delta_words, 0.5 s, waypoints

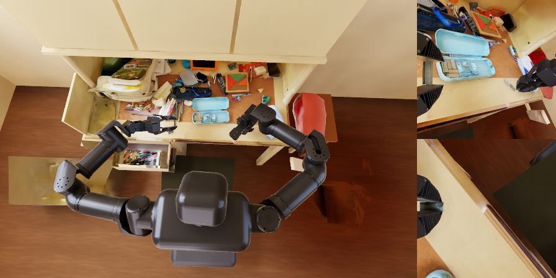R 197 1178 425, 0 100 0, -75 0 67, 11. L -179 1077 435, 79 54 30, 0 48 -88, 32. Camera 1231, 0 95 30, 100 0 0

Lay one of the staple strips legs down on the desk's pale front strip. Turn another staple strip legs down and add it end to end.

R down 1 tipaway 0 close 8 L up 30 near 7 tipaway 10 cw 5 tipright 18 close 10
